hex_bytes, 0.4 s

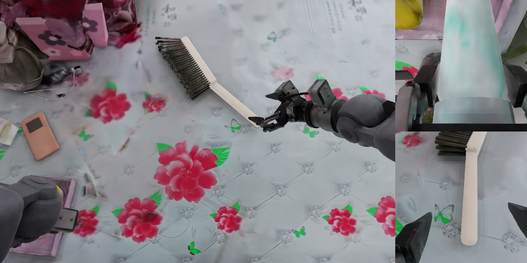R 128 763 434, -60 64 47, 62 0 79, 88. L -473 726 115, -58 82 5, -10 0 -100, 57. Camera 855, -5 90 43, 100 6 0

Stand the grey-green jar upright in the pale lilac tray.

8008008008008008000088767FB8C37FB7FF800CF6
